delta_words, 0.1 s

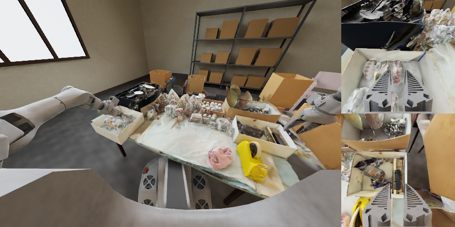R 709 407 397, 10 97 23, 91 0 -41, 49. L -390 503 658, 24 79 56, 92 0 -40, 51. Base. Camera 587, 0 58 81, 100 1 0

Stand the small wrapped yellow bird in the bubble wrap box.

R right 0 open 1 L right 1 up 8 near 2 tipaway 0 open 1 B500500500
